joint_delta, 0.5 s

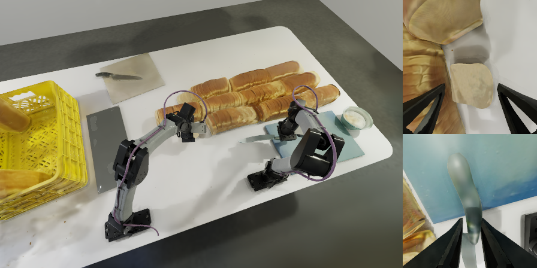R joints -38 78 46 -55 6 68, 162 -498 78, -3 -12 -99, -96 28 -1, 28. L joints -47 132 105 -41 4 59, 353 -51 57, 21 -33 -92, -92 25 -30, 90. Camera -59 27 872, 42 -14 -90, -30 -95 1

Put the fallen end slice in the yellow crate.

R909470444478514828493 L502528497531507507500
